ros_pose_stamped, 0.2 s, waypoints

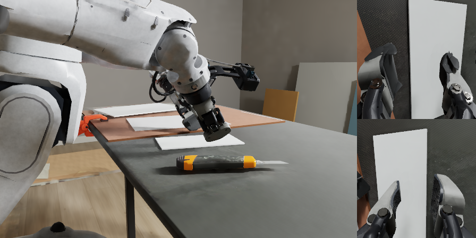R 317 -197 40, 58 29 -76, -18 -87 -47, 37. L 335 -86 38, 41 -49 -77, -18 -87 46, 48. Camera -36 -768 189, 41 90 -18, 91 -41 -1
right_pose: {position: {x: 0.3172, y: -0.1967, z: 0.0398}, orientation: {x: -0.925, y: 0.160, z: -0.276, w: 0.204}}
right_gripper: {position: 0.0369}
left_pose: {position: {x: 0.3351, y: -0.0865, z: 0.0380}, orientation: {x: 0.940, y: -0.037, z: 0.226, w: 0.252}}
left_gripper: {position: 0.0477}

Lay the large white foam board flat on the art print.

right_pose: {position: {x: 0.3173, y: -0.2027, z: 0.0624}, orientation: {x: -0.925, y: 0.161, z: -0.279, w: 0.203}}
right_gripper: {position: 0.0365}
left_pose: {position: {x: 0.3390, y: -0.0809, z: 0.0614}, orientation: {x: 0.937, y: -0.033, z: 0.227, w: 0.262}}
left_gripper: {position: 0.0362}
